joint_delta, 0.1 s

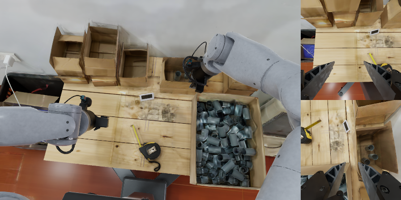R joints 2 -62 -44 -64 55 15 46, 489 -154 156, 1 25 -97, 100 -7 -1, 32. L joints -3 -24 41 -134 -129 5 59, 288 192 183, 30 0 -95, 1 -100 0, 77. Camera 105 -31 942, 35 4 -94, 11 -99 0

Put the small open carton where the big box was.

R487470501546493474524501 L490527506500510521490501
